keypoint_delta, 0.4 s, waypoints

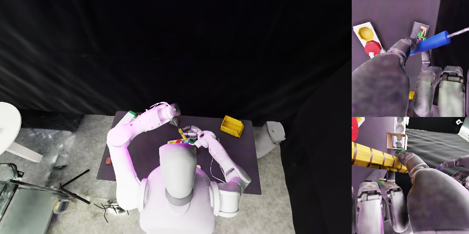R 31 1245 578, -96 28 -7, -12 -61 -78, 21, tips -42 -81 197, -42 -111 197, -25 -78 97, -4 -80 91, 14 -84 82. L -48 1138 666, -38 88 28, 72 9 68, 14, tips -39 90 190, -40 114 191, -22 83 95, -3 85 90, 15 90 78. Camera 1357, -1 87 50, 100 1 0

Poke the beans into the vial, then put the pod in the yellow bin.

R499498501498489487502509512i500501500r500500500l500500500 L498499508489499490509501509t500500500i500500500
